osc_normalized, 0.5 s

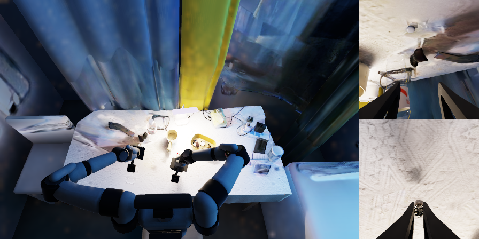R 305 -58 33, 0 0 -100, 28 96 0, 10. L 378 191 170, 52 8 -85, 13 98 17, 44. Camera -138 -41 1267, 55 -2 -83, -2 -100 1

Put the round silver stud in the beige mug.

[0.052, 0.012, 0.249, 0.000, 0.000, 0.000, 0.96, 0.000, 0.000, 0.000, 0.000, 0.000, 0.000, 0.00]
